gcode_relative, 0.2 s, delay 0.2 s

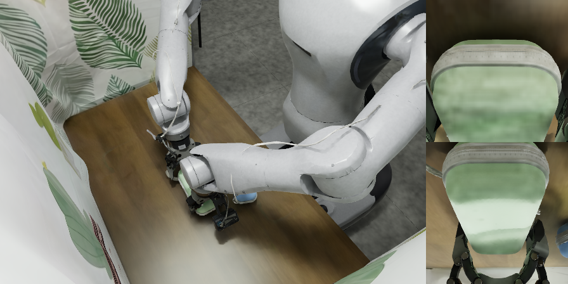R 428 -25 60, 0 34 -94, -100 2 0, 120. L 433 79 14, -1 -3 -100, 100 -2 -1, 83. Camera 587 410 873, -28 -50 -82, -87 50 -1

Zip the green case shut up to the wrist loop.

T1 G91 G1 X-1.1 Y-4.2 Z3.5 A-4.3 B-0.4 C5.1 S120.6
T2 G91 G1 X0.0 Y0.0 Z0.0 A0.0 B0.0 C0.0 S60.5
